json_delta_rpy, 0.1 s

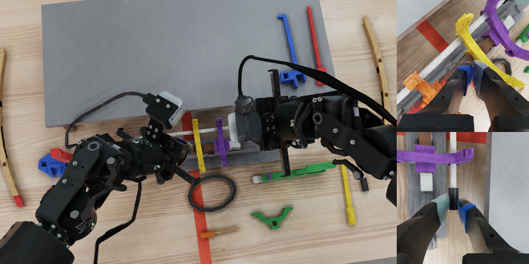R 335 -94 67, 24 49 -84, 96 0 28, 11. L 307 11 69, 21 -60 -77, -64 -68 35, 0. Camera 130 14 824, 26 -3 -97, -12 -99 0

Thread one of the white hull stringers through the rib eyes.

{"right": {"position": {"x": -0.6, "y": 3.0, "z": 0.1}, "grip": 0.07}}
